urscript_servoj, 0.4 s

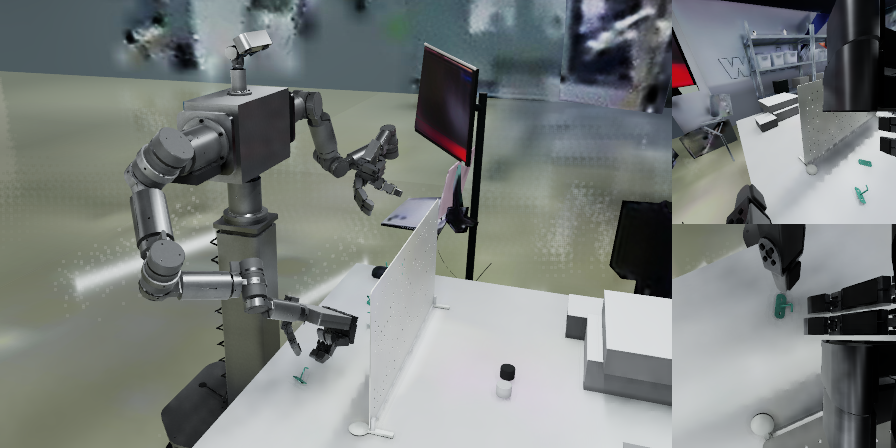R joints 134 -51 -159 -88 -79 -22 123, 300 -249 80, -18 -28 -94, -92 -29 27, 35, tips -108 -49 144, -115 -85 144, -91 -101 141, -51 -80 43, -35 -101 42. L joints -92 -60 -142 82 -97 -146 -18, 338 444 340, 92 0 -39, 14 -94 32, 168, tips -105 4 160, -204 187 112, -182 212 112, -47 83 41, -29 104 40. Camera 898 -1679 1015, -32 88 -34, 94 34 0
servoj([2.3305, -0.8947, -2.7753, -1.5288, -1.3813, -0.3834, 2.1526]) # right
rq_move(200) # right
set_thumb([-0.108, -0.049, 0.144]) # right
set_index([-0.115, -0.085, 0.144]) # right
set_middle([-0.091, -0.101, 0.141]) # right
set_ring([-0.051, -0.080, 0.043]) # right
set_little([-0.035, -0.101, 0.042]) # right
servoj([-1.6061, -1.0390, -2.4858, 1.4258, -1.6970, -2.5414, -0.3088]) # left
rq_move(0) # left
set_thumb([-0.105, 0.004, 0.160]) # left
set_index([-0.204, 0.187, 0.112]) # left
set_middle([-0.182, 0.212, 0.112]) # left
set_ring([-0.047, 0.083, 0.041]) # left
set_little([-0.029, 0.104, 0.040]) # left

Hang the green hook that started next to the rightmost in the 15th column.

servoj([2.3277, -0.9477, -2.7251, -1.3862, -1.1958, -0.4937, 1.8867]) # right
rq_move(201) # right
set_middle([-0.091, -0.100, 0.141]) # right
set_ring([-0.051, -0.080, 0.042]) # right
set_little([-0.035, -0.101, 0.041]) # right
set_middle([-0.182, 0.211, 0.113]) # left
set_little([-0.029, 0.104, 0.039]) # left
